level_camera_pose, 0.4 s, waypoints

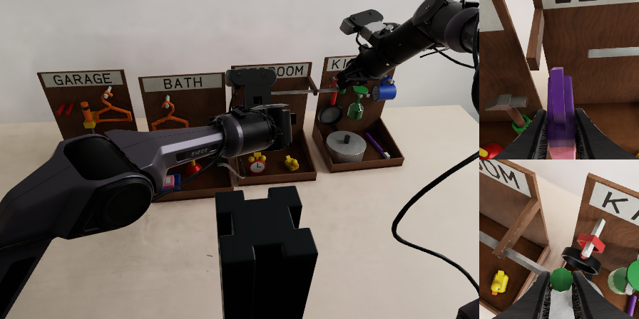R 227 369 682, -38 77 52, 81 0 59, 16. L 15 419 619, -15 50 85, 99 5 14, 20. Camera 579, 0 65 76, 100 0 0
R557592421462577552581500559016 L504605405485550585599505514020

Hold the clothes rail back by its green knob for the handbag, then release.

R557592420463577551581500559001 L504603412486549586599504514007
